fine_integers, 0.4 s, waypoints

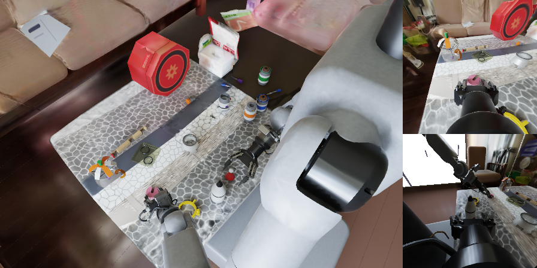R 209 39 88, 18 83 -53, 98 -21 -1, 78. L 430 245 16, 73 -25 -64, -32 -95 0, 50. Camera 28 449 992, 36 -46 -82, -79 -62 0
20922,3874,8786,-18048,-14528,-9915,7803,42957,24472,1648,26857,-4494,12691,4963

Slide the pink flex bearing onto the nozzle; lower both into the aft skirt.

22951,2733,9775,-17722,-13856,-10142,7788,42792,24282,4415,26811,-4405,12536,701
